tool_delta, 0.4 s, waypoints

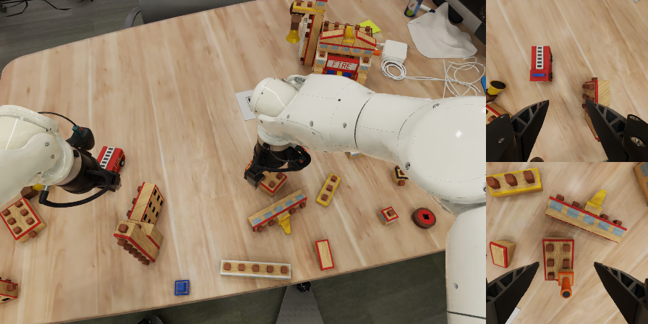R 57 666 374, -3 100 1, -64 -1 -77, 89. L -310 600 300, 5 97 25, 98 -1 -19, 61. Camera 744, 0 86 51, 100 0 0

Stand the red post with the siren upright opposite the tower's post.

R504485511502504503501 L499499500500500500501
